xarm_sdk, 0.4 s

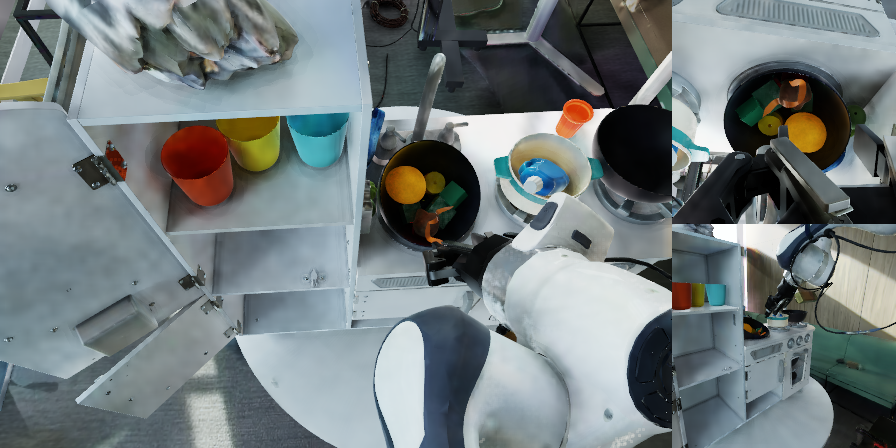R 612 47 127, 58 14 -81, -23 97 0, 51. Camera 364 201 682, 45 1 -89, 1 -100 0
arm.set_servo_cartesian([611.8, 47.3, 126.7, 179.8, 36.2, -167.1])
arm.set_gripper_position(495)

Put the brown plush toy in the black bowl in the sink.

arm.set_servo_cartesian([613.9, 48.2, 126.8, 179.5, 36.2, -167.2])
arm.set_gripper_position(494)
